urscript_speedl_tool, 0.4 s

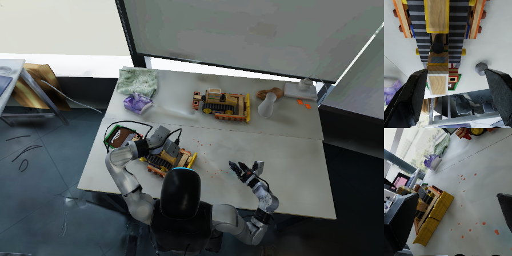R 198 994 400, -56 16 81, 61 74 27, 81. L -155 935 446, -25 96 12, -43 0 -90, 60. Camera 1107, 0 86 51, 100 0 0

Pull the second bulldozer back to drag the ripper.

speedl(in_tool([0.000, 0.000, 0.000, 0.00, 0.00, 0.00]), a=5) # right
rq_move(0) # right
speedl(in_tool([0.020, 0.028, -0.014, 0.00, 0.00, 0.00]), a=5) # left
rq_move(69) # left
